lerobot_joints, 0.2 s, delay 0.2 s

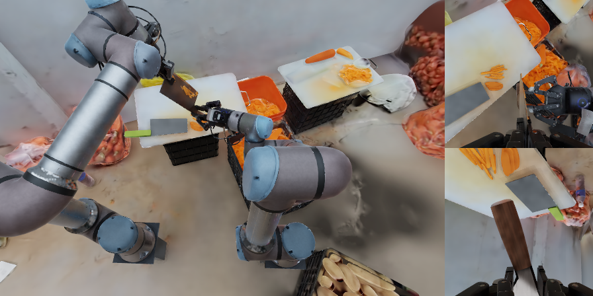R joints 92 -78 132 -202 -32 -34, 477 74 656, 42 86 -28, -91 41 -10, 31. L joints 66 -94 82 -89 -109 178, 474 148 829, 3 -37 -93, -40 -86 33, 3. Camera -119 -47 1441, 48 1 -88, 3 -100 1
{"right_j1.pos": 92.4, "right_j2.pos": -77.6, "right_j3.pos": 132.2, "right_j4.pos": -202.1, "right_j5.pos": -32.4, "right_j6.pos": -33.7, "right_grip.pos": 36, "left_j1.pos": 66.5, "left_j2.pos": -94.3, "left_j3.pos": 81.9, "left_j4.pos": -88.8, "left_j5.pos": -109.2, "left_j6.pos": 178.3, "left_grip.pos": 3}

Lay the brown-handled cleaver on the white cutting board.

{"right_j1.pos": 92.4, "right_j2.pos": -77.6, "right_j3.pos": 132.1, "right_j4.pos": -202.2, "right_j5.pos": -32.3, "right_j6.pos": -33.7, "right_grip.pos": 0, "left_j1.pos": 66.6, "left_j2.pos": -94.0, "left_j3.pos": 81.6, "left_j4.pos": -88.3, "left_j5.pos": -109.5, "left_j6.pos": 178.4, "left_grip.pos": 48}
